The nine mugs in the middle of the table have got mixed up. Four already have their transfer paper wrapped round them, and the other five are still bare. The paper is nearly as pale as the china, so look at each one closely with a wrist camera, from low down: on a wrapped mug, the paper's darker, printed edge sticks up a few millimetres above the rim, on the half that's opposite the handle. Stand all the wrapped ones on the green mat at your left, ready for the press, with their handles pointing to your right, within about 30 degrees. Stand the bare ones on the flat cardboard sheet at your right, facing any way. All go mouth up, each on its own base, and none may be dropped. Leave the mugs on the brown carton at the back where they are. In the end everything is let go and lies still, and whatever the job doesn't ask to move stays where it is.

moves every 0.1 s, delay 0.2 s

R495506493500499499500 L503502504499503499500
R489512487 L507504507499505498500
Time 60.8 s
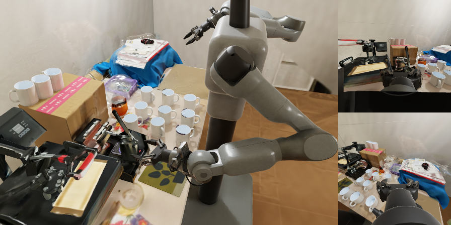C539 R523643599420559490487498599090e658607555 L468678415417524551552500585090e614635381

R479522473500496498500e498482513 L513507512498509496500
R472530463500494498500e495475522 L517509516496512495500e491482471
R470540453499492495500 L521511522495516495500e486480465
R467541450499492495500 L527514528494520494500
R464539449500491496500 L529515530493521494500
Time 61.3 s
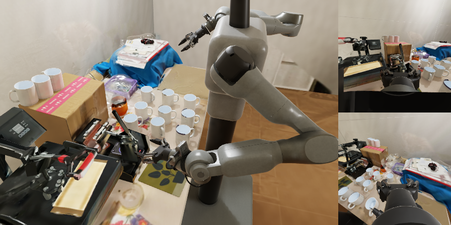C539 R514652589422561488483497599090e656603561 L474681421427531561565500576090e611630373

R463539448500491497500e466487553 L530515530492521494500
R463539449500491497500e456484559 L530514530492521494500
R468543446500490495500 L529513529493521495500
R466541447500491495500 L524510525494518497500
R465539447500491496500 L519508521494514498500
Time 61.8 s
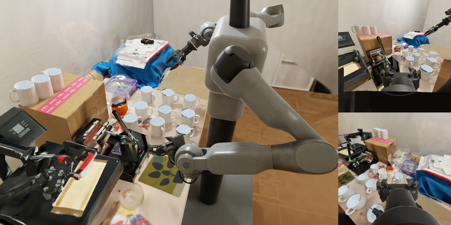C539 R496673567427566480472498596090e639599584 L489689436459547578588500547090e600625357

R465539448501490496500 L514506516496510499500
R466541449502490495500 L510503513498508499500
R468539451502490496500 L505502507499504499500
R472538453503490496500 L501500503
R482531464502492496500
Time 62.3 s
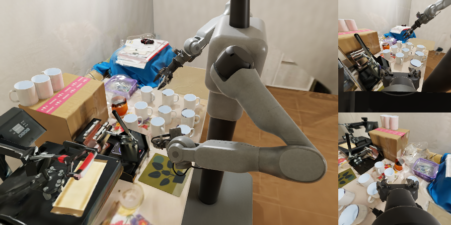C539 R478691544433569473462499593090e597593608 L497693444477554581596500528090e590624350

R487522472501494497500e449504497
R493511488501497499500
R499504494
hold
hold
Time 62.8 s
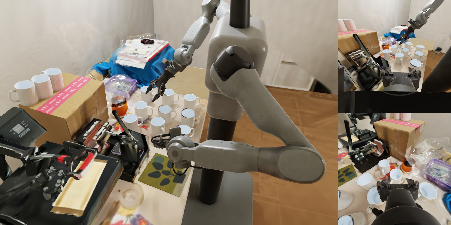C539 R470702531439573469454499589090e565591609 L497693444477554581596500527090e589624350

hold
R494507497
R487514493
R481522490
R479526487
R481526488
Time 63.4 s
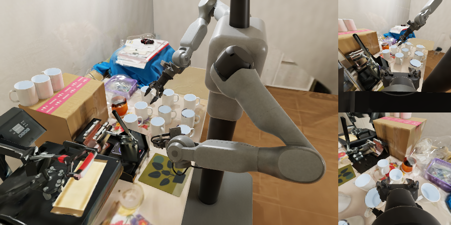C539 R467706530438572469454499589090e560592608 L497693444477554581596500527090e589624349

R482524488
R488517492
R492510494
R496505497
R497502499
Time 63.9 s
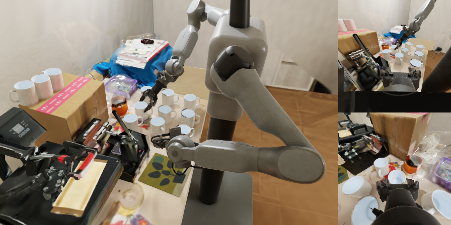C539 R459716525439573469453499589090e545598603 L497693444477554581596500527090e589624349

R498501500500500500460
R499500500500500500460
R499500500500500500460
R500500500500500500460
R500490500500500500460
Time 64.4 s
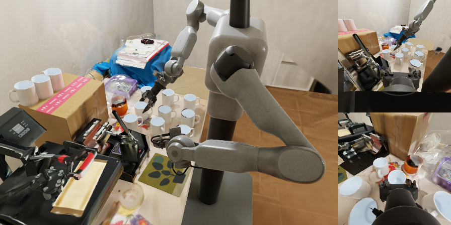C539 R458717525439573469453499588075e544598603 L497693444477554581596500527090e589624349

R500480500500500500460
R497472500
R496470501
R495480501
R496490501
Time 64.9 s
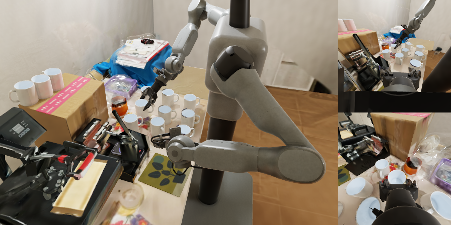C539 R459711524440574469453499588075e546595604 L497693444477554581596500527090e589624349

R498496501
R498497500
R498497500
R498497500
R498497501
R498498501
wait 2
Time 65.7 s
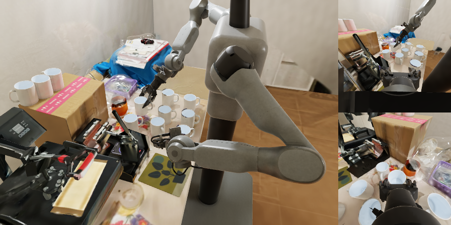C539 R458708525439573469453499588075e549593605 L497693444477554581596500527090e589624349

hold
R503490504
R506481508
R514470520 L501501506500502500500
R522463531 L501501512499503500500
R529464545 L501501524499505500500
R533468552 L502501533499508500500
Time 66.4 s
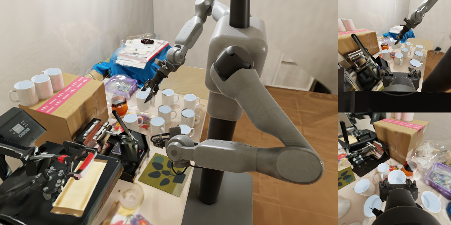C539 R463699529440573468452499588075e560590607 L497693446478555581597500526090e587625349

R538477559499504501490 L502502543499510500500
R539482560499504501490 L502503550499511500500
R540490562499504501490 L502502553500512500500
R539493562499504502490 L501502552499513500500
R541500564499505500490 L500504551499513500500
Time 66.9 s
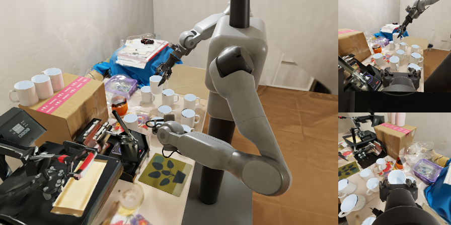C539 R481687554441574467450498587075e606595605 L498695466491557582599500510090e567636348

R544504563499504500490e545501471 L499503552500512501500
R544507562500503500490e534495475 L498504553499511500500
R547511562500503498490 L498503553499512500500
R546512560500503498490 L497503553499512500500
R545513560 L496504551499511500500
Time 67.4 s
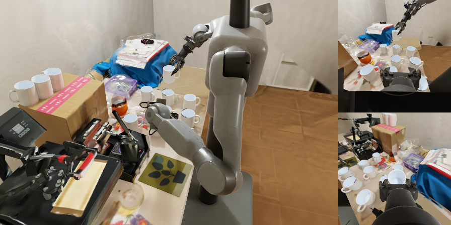C539 R501687583439572468452498588075e632600591 L497697492509560580599500488090e541655363

R545517558 L496504552499511501500
R545520558 L495505551498512500500
R544525556 L495505551498512500500
R543530554 L492506551498511501500
R536537547 L494506551499512500500
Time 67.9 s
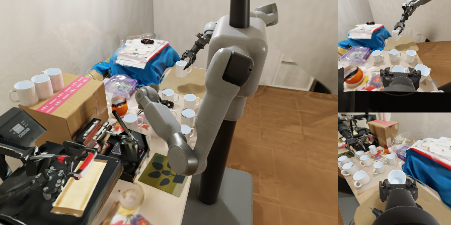C539 R522693613438572469453498588075e637600588 L495698518526562574594501467090e518665389

R531542542 L493506550498512500500
R522541528 L492507542498509501500
R515536519 L493506537499508501500
R505522509 L496506525498506500500e476484527
R502512504 L497503518499504500500e478483518
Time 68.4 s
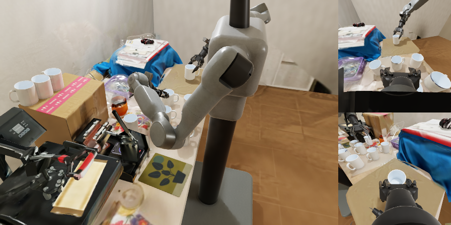C539 R538712632438573470454498589075e628602594 L492700543539564567586502449090e502663415

R499504501 L497503508
R500502500 L500502503
hold
hold
hold
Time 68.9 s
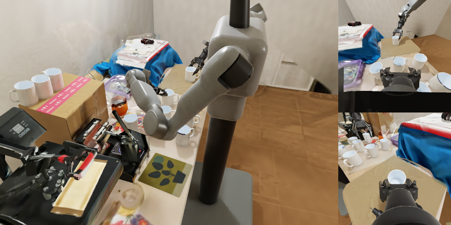C539 R539716634439573469454499589075e624603597 L490702549542565564583501445090e495659423

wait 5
R500500500499500500515 L506508507
R500500500499500500515 L512516515
R504496502500500500513 L519524521
R509492503500500500505 L520529523e505501519
R517484506 L519528521e502499518
R523478508 L514526517
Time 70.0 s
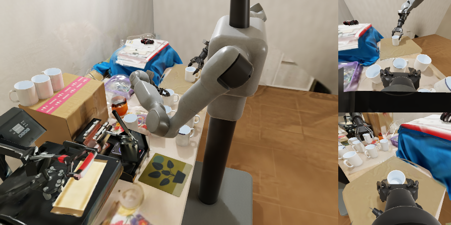C539 R538714635439573469454498589088e624602597 L495708556541564565583502445090e497660428

R526475511 L509516512
R527474512 L506511507
R522480510 L503508503e495496503
R516486508 L503505501e492494500
R510494503 L499503499499500500460
